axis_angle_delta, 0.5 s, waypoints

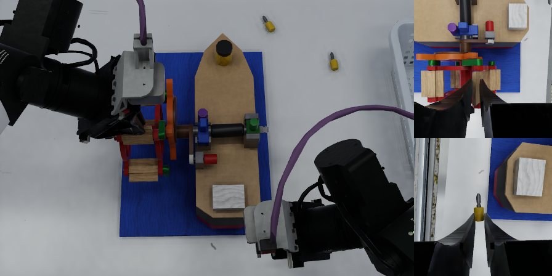R 151 -91 106, -1 74 -67, 99 12 12, 12. L 288 95 193, 4 -76 -65, -100 -4 -1, 9. Camera 4 4 860, 37 0 -93, 2 -100 1

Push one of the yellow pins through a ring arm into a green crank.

right position: 6.3 2.2 5.2; rotation: 0.00 -1.00 0.03 14.5; gripper: 0.0
left position: 3.0 0.1 -0.2; rotation: 0.16 0.97 -0.16 0.8; gripper: 1.0
